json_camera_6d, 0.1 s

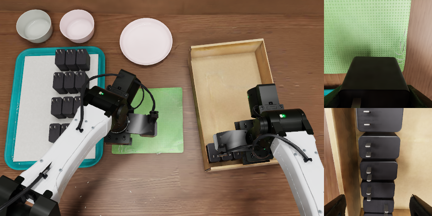R 229 102 749, 0 29 96, -12 -95 29, 63. L -112 64 785, -1 28 96, -3 96 -28, 56. Camera 877, 1 -28 -96
{"right": {"position": [0.229, 0.102, 0.749], "rotation": [-0.993, 0.116, -0.033, -0.121, -0.950, 0.287], "gripper": 0.063}, "left": {"position": [-0.112, 0.064, 0.785], "rotation": [0.999, 0.037, 0.003, -0.035, 0.959, -0.281], "gripper": 0.056}}

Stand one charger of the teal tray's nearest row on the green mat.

{"right": {"position": [0.229, 0.103, 0.749], "rotation": [-0.993, 0.114, -0.033, -0.119, -0.951, 0.285], "gripper": 0.063}, "left": {"position": [-0.040, 0.062, 0.782], "rotation": [1.000, -0.024, 0.011, 0.027, 0.963, -0.270], "gripper": 0.040}}
